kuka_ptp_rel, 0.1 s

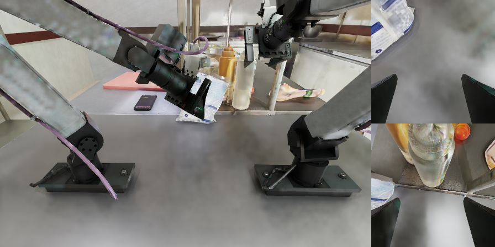R joints 7 60 50 -21 -1 -1, 328 -218 205, 85 12 -51, 14 -99 0, 87. L joints -55 65 33 -7 -2 -2, 189 3 97, 48 -62 -62, -79 -62 0, 86. Camera -318 4 339, 86 4 -50, 3 -100 -2

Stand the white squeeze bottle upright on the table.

R: PTP_REL {A1 0.09, A2 1.75, A3 -0.02, A4 2.02, A5 0.08, A6 0.05}
L: GRIP(87.0)
